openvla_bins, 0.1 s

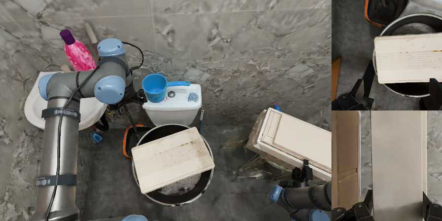R 745 280 951, 32 -88 36, -9 -40 -91, 62. L -149 2 755, 4 60 80, 96 -24 13, 88. Camera 1649, -4 -48 -87

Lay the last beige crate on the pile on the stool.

128 129 129 128 128 128 64 128 128 128 128 128 128 255
